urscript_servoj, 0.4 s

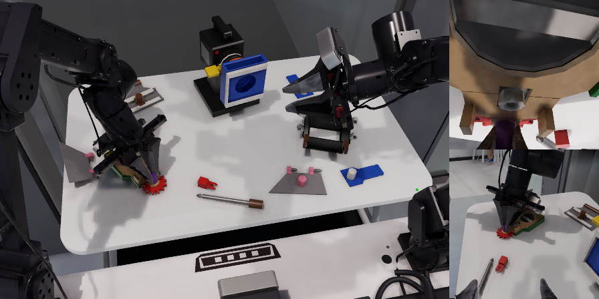R joints 2 69 36 -20 -68 -53, 242 -138 196, 19 93 -32, 98 -20 0, 40. L joints -21 113 70 -56 23 -62, 256 119 32, -36 -31 -88, 66 -75 0, 14. Camera -271 78 698, 64 -12 -76, -19 -98 0
servoj([0.0354, 1.1972, 0.6253, -0.3441, -1.1839, -0.9186]) # right
rq_move(139) # right
servoj([-0.3683, 1.9682, 1.2196, -0.9759, 0.3929, -1.0742]) # left
rq_move(213) # left

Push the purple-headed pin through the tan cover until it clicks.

rq_move(142) # right
servoj([-0.3726, 1.9668, 1.2206, -0.9770, 0.3748, -1.0813]) # left
rq_move(170) # left
